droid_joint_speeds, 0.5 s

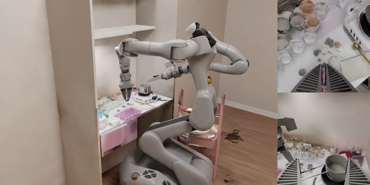R joints -143 4 8 -166 6 -25 6, 353 -262 205, 92 -1 -38, -2 -100 -2, 119. L joints -22 7 108 -69 -114 63 10, 491 -94 76, 4 -20 -98, -82 -57 8, 8. Camera -301 1666 836, 35 -87 -34, -93 -37 0

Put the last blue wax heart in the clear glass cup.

[0.00, 0.00, 0.00, 0.00, 0.00, 0.00, 0.00, 0.01, -0.05, 0.23, 0.06, -0.10, 0.18, -0.04, -0.18, 0.97]
